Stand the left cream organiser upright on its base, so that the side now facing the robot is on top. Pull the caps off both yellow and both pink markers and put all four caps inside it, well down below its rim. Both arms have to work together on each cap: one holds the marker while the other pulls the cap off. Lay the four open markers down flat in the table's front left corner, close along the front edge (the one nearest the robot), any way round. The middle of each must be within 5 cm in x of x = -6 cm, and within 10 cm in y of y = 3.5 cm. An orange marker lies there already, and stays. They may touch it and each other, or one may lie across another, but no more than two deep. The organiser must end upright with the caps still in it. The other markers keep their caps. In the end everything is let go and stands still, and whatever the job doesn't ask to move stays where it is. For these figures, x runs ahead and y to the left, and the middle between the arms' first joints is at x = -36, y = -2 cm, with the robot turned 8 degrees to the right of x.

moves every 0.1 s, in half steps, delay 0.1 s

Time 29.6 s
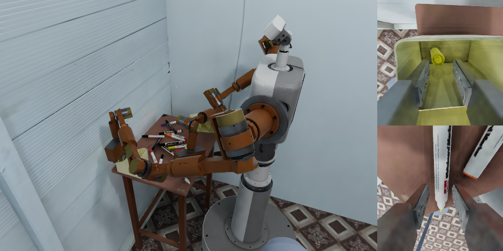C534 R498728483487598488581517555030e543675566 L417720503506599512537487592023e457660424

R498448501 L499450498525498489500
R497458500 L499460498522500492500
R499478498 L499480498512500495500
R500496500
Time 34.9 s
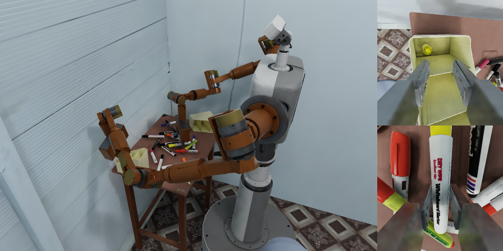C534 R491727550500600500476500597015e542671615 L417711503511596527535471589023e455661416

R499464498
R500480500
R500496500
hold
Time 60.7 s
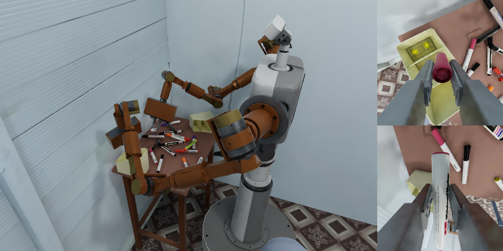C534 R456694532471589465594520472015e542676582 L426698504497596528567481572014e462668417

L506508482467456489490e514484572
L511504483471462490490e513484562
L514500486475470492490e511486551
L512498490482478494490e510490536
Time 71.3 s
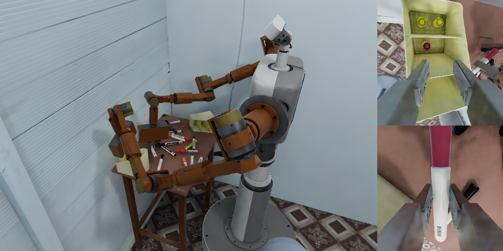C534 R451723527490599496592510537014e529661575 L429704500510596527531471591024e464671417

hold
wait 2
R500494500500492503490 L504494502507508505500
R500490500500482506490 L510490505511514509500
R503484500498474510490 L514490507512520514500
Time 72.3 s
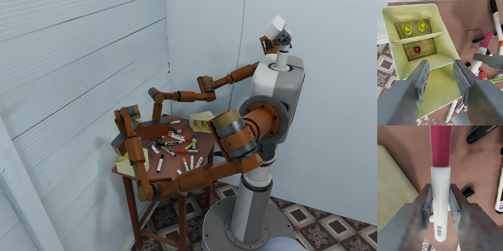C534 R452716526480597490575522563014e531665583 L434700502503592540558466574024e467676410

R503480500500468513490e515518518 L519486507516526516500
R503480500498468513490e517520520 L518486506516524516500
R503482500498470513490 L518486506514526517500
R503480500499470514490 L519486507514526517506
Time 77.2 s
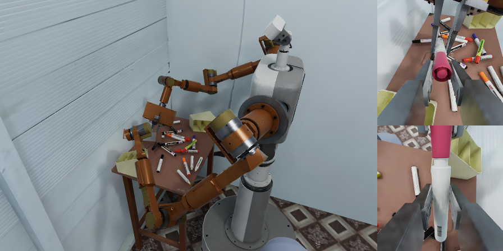C534 R453696525468582453406479528015e536667609 L452688512513561578599500484015e475684389

L495482470
L494480465
L496488480
L499498496
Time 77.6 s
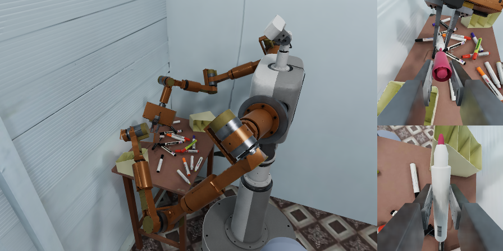C534 R454696525468583454406479528015e537667610 L450684506512561578599500484015e474683385

hold
hold
L496502501499498498490e498500504
L481510503493492495490e497500518
L465520508487484490490e494500536
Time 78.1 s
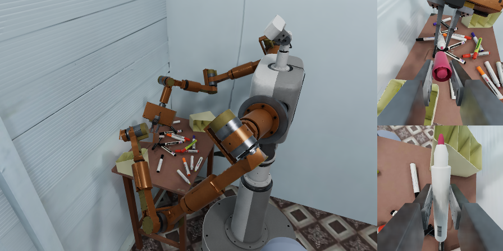C534 R454696525468583454406479528015e537667610 L449685506512563577599498487015e473682387

L452524512480476486490e491496552
L442528512475468482490e490494566
L439532512472462479490e492492577
L442534509469456476490e494488586
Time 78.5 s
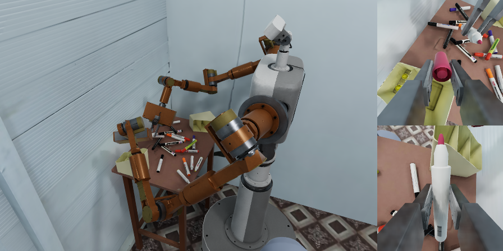C534 R454696525468583454406479528015e537667610 L437692508504575566598484513015e472681400

L448532507467452476490e496484592
L460528505464450476490e498478596
L470524502464448476490e500474597
L482518497464448478490e505470595
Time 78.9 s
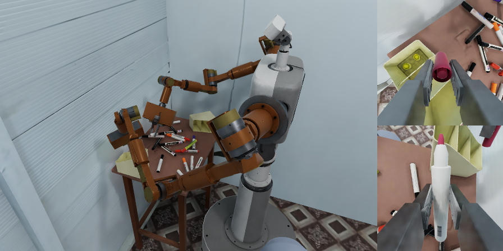C534 R454696525468583454406479528015e537667610 L427699508498591542580476555015e472677419

L495512494463448481490e508468590
L505504493463450484490e510466583
L512498493466456487490e511468575
L518492493471462493490e512472563
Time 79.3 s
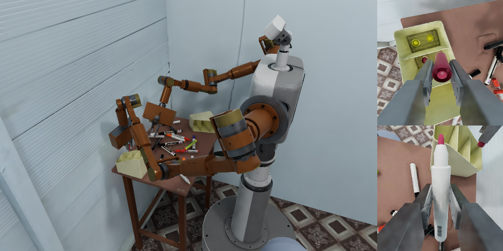C534 R454696525468583454406479528015e537667610 L427701506499599514550488586015e473671437

L518490493475470495490e513476549
L515490496482478497490e508482538
L509492498490488498490e507490520
Le504496507
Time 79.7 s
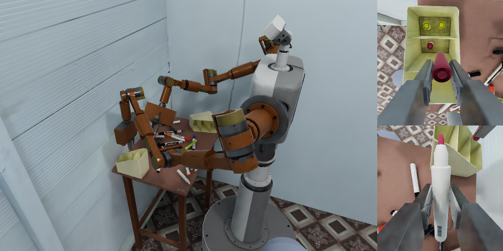C534 R454696525468583454406479528015e537667610 L430699505500600500533500594015e475667445

hold
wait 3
Re500500500
R502502496499504496490e500500497
R503506495498508494490e499502493
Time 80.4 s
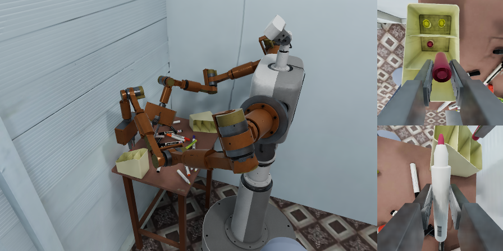C534 R454697525469583454406481529015e537667609 L430699505501600500533500594015e475666446

R505508490498510494490e501502492
R505510488497512490490e498502488
R508514485497516487490e497502484
R510516481497520487490e499502483
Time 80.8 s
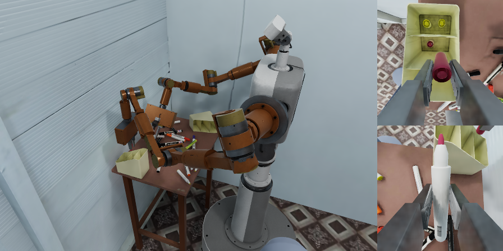C534 R455699523470584455409489539015e536668607 L430699505501600500533500594015e475666446

R510516478496522485490e497502481
R512518477496524483490e496502477
R513520476497526481490e497504474
R515520474497528481490e498504473
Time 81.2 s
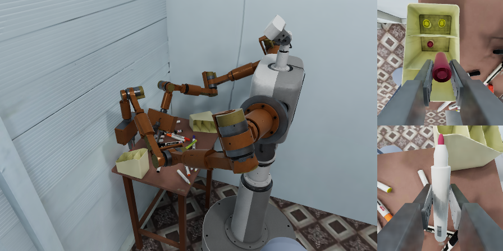C534 R458703518473587458417502556015e536669603 L430699505501600500533500594015e475666446

R516522473496530483490e499504474
R518522472496532480490e499504474
R520522470496534480490e497504469
R521522469496536480490e500504469
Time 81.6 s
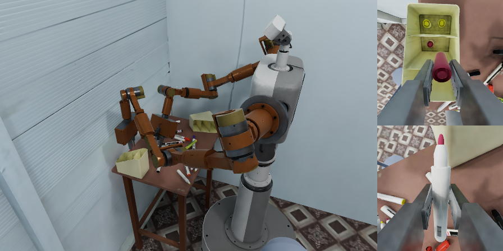C534 R462708512476589462435515575015e536670596 L430699505501600500533500594015e475666446

R523524468498536479490e500504466
R523524468499538480490e499502464
R523522468499540480490e500504466
R523522468497540481490e502502465
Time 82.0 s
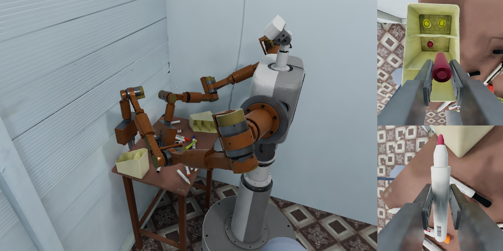C534 R467713505480592467464525590014e536671589 L430699505501600500533500594015e475666446

R524520469499540483490e503504466
R525520471501540483490e502502465
R525520468500540484490e502500465
R525518468500540484490e503502466
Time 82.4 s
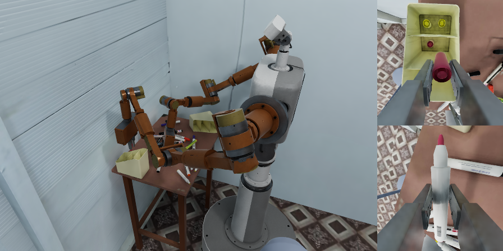C534 R472718499483594472498528596014e536671582 L430699505501600500533500594015e475666446

R524516472501540486490e503500466
R524516472500540487490e504502468
R525516474501540489490e505502469
R523514475502538490490e504500468
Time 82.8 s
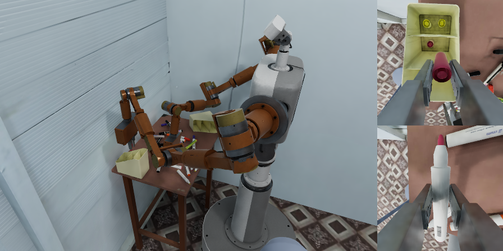C534 R477722493485596478532526591014e537671575 L430699505501600500533500594015e475666446

R522512476502534490490e504500471
R523512478501534492490e505500472
R522510479502534493490e505500475
R519510482502530493490e505498475
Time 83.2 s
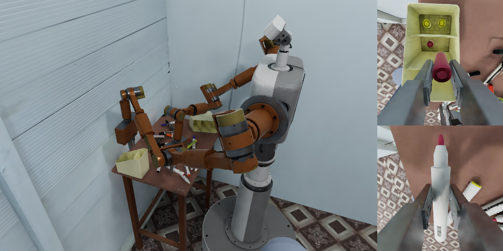C534 R482724489486598483557522579014e538671569 L430699505501600500533500594015e475666446

R517508483500528494490e505500478
R516506484502526496490e504500481
R514506486502522496490e504500481
R512504487500520497490e504500486
